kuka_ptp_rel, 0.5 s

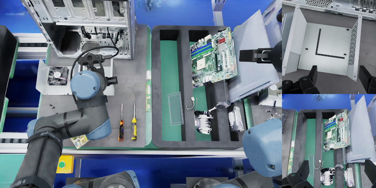R joints -73 -54 -111 -77 83 15, 373 -288 435, 48 1 -88, 0 -100 -2, 88. L joints -77 -81 -144 -21 86 3, 433 178 117, 41 2 -91, 14 -99 4, 69. Camera 73 22 985, 34 0 -94, 0 -100 0

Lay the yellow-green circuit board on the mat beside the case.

L: PTP_REL {A1 15.43, A2 11.40, A3 -3.51, A4 -25.01, A5 2.73, A6 -4.88}
L: GRIP(68.8)
